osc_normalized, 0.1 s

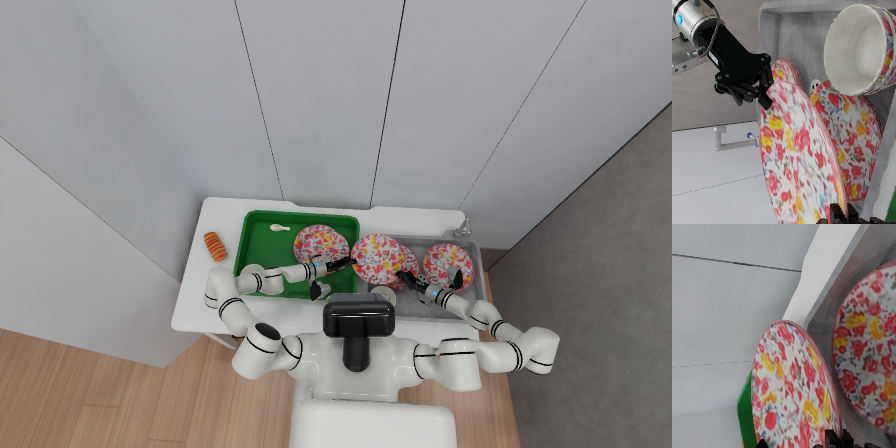R 335 -161 163, 55 71 -44, -28 -33 -90, 3. L 375 7 163, 38 -83 -41, -9 40 -91, 3. Camera -120 48 1435, 46 3 -89, 6 -100 0

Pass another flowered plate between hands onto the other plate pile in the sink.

[-0.001, -0.001, 0.002, -0.001, 0.004, -0.005, 1.00, 0.000, 0.009, 0.001, 0.000, 0.000, 0.000, 0.19]
